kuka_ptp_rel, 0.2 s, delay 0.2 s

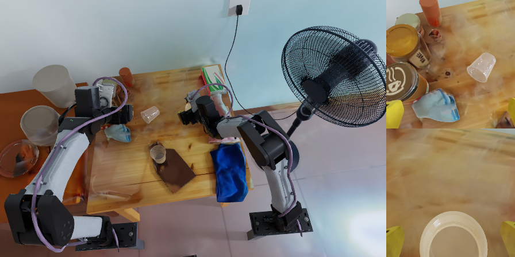R joints 31 126 71 25 1 0, 493 -19 30, 75 43 -50, 50 -87 0, 84. L joints -6 82 66 -28 2 2, 405 257 192, 72 -12 -69, -16 -99 1, 94. Camera -99 -6 903, 49 -2 -87, -7 -100 -2

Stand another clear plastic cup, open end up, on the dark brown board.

R: PTP_REL {A1 -0.02, A2 0.09, A3 -0.08, A4 0.24, A5 -0.03, A6 -0.06}
R: GRIP(70.0)
L: GRIP(94.4)
